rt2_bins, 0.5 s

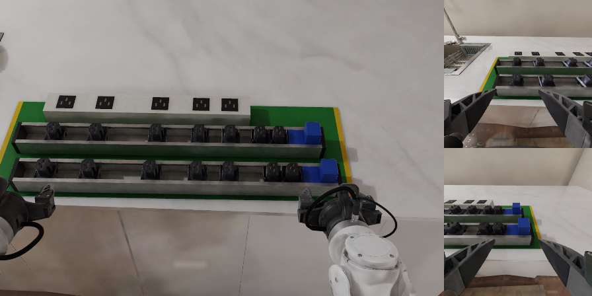R 480 -234 108, 87 -2 -50, -2 -100 0, 76. L 492 359 106, 87 -2 -50, -2 -100 0, 76. Camera -4 -1 884, 61 -2 -79, -2 -100 2

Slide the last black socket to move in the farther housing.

1 128 128 128 128 128 128 0 128 128 128 128 128 128 0
